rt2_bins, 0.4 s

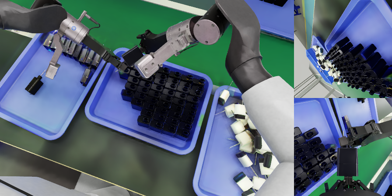R 499 20 193, 0 67 -74, 36 69 62, 0. L 440 62 170, -12 -85 -51, 57 36 -74, 11. Camera 156 -113 763, 33 11 -94, 32 -95 0

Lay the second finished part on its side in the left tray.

0 129 127 129 128 128 128 204 121 134 126 128 130 130 255
